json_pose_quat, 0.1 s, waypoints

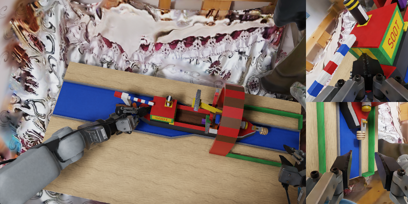R 404 -316 269, 72 16 -68, 69 -14 71, 35. L 561 82 204, 56 -75 -35, -79 -34 -51, 0. Camera 106 59 1290, 40 1 -92, 3 -100 0
{"right": {"position": [0.404, -0.316, 0.269], "rotation": [0.203, 0.671, 0.622, 0.348], "gripper": 0.035}, "left": {"position": [0.561, 0.082, 0.204], "rotation": [0.099, 0.598, -0.565, 0.559], "gripper": 0.000}}

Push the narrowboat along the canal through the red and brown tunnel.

{"right": {"position": [0.405, -0.317, 0.269], "rotation": [0.202, 0.668, 0.625, 0.349]}, "left": {"position": [0.556, 0.069, 0.204], "rotation": [0.104, 0.596, -0.566, 0.559]}}
